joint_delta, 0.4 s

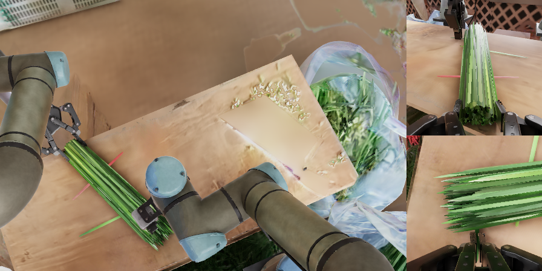R joints 98 -99 149 -141 -90 85, 257 -78 13, 0 0 -100, 97 25 0, 5. L joints 73 -45 80 -76 -124 -24, 490 86 16, -77 -34 -54, -40 92 0, 46. Camera -16 -32 1353, 30 -13 -95, -39 -92 0

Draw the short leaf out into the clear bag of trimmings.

R469487506507500469499 L500500500500500500496
